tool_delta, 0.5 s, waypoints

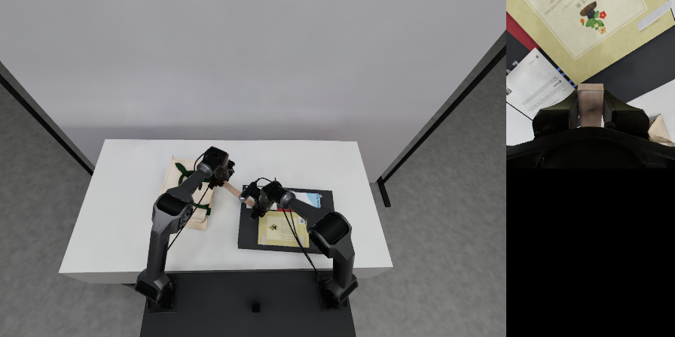R 55 1011 426, -13 99 9, -63 -1 -78, 24. L -102 996 552, 2 99 10, -62 9 -78, 29. Camera 1145, 2 85 53, 100 -3 0

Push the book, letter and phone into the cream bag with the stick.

R498499499501499500476 L500501500500500502521
